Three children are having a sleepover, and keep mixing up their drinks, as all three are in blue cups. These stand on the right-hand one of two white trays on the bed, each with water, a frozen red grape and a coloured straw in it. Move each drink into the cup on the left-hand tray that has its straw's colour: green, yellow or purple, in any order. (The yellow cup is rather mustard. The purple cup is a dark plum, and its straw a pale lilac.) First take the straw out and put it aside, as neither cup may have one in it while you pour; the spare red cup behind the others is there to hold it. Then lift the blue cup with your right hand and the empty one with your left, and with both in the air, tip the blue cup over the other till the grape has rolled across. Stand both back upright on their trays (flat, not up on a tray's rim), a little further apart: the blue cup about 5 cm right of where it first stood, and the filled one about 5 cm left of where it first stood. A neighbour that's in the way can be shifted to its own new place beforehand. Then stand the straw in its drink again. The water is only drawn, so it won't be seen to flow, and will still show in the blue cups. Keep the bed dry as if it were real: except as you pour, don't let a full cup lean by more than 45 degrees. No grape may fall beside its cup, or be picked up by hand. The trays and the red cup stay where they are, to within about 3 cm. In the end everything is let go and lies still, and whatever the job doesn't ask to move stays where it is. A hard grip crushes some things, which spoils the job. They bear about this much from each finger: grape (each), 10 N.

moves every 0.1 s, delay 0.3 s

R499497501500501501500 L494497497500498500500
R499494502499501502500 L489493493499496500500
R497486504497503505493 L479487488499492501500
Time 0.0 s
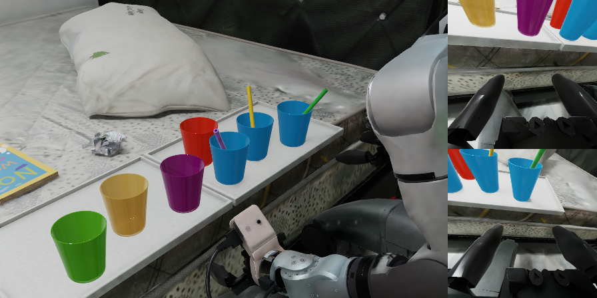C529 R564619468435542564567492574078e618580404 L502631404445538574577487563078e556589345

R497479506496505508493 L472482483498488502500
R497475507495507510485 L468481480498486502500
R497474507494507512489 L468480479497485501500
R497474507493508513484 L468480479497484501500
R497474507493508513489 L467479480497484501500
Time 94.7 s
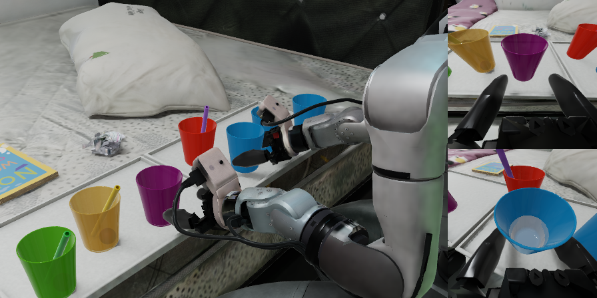C529 R509618462415542531535500594065e584583423 L485613412429535561566501575065e545592350

R501498488500496501500 L515483530507513507493
R507496491 L512485532506514506500
R515491491 L509487533506514505500
R521487490 L507488533506514504500
R525484489501499502500 L505489532506515504500
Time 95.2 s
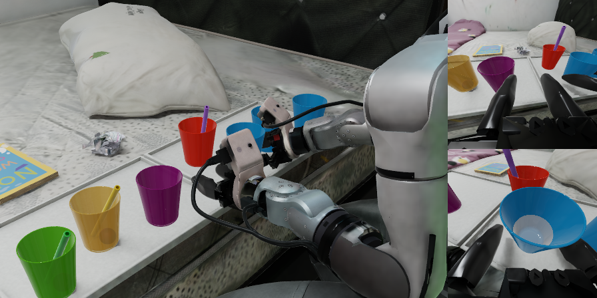C529 R509618459414542530533501594078e586583422 L494603422438517576578502563041e546591349

R523483489501499503500 L504491530506515503500
R514487492 L503496520505510501500
R512490492 L502498517504508500500
R513494492 L500498516504507500500
R515496493 L499496517504507500500
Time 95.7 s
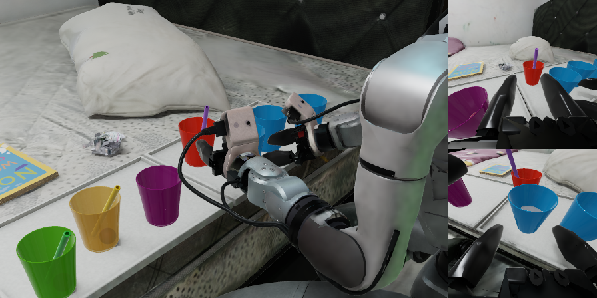C529 R519614456414541530534501594078e596585417 L496597437455505589589504545041e538592356

R511496494501499501500 L499498514503506499500
R507497495 L500500508502504499500
R506498495 L500500507502502499500
R506497496 L499500507502502499500
R507498496 L498498508
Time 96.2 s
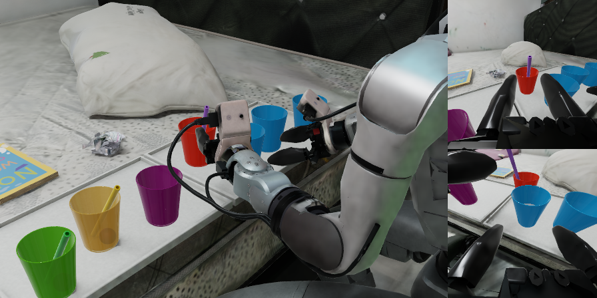C529 R525612454413539530533500594078e602585414 L495595444465500594593504535041e533591362

R506498496 L498499507501502499500
R507499496 L498499507502502499500
R506499496 L499499507502502499500
R504500496 L499500504
R502501497
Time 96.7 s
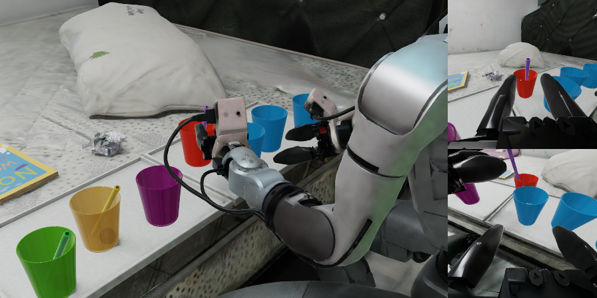C529 R527611453413539531533500594078e604585413 L495595447468498595595504532041e532590364

R502502498
R502502498
R502502498 L499498500
R501501498
hold
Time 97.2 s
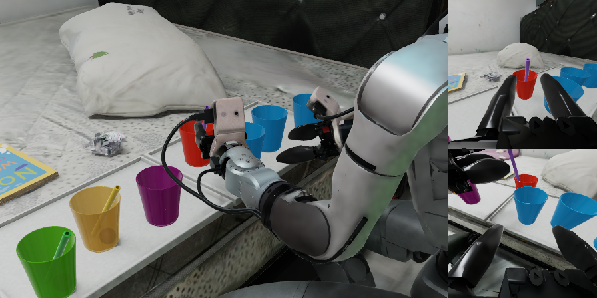C529 R528610453413538530533500594078e605585412 L494595448469498595595504531041e531590366

hold
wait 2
L498500507
L497500513
L494501521500500499493
L493503524499500500493
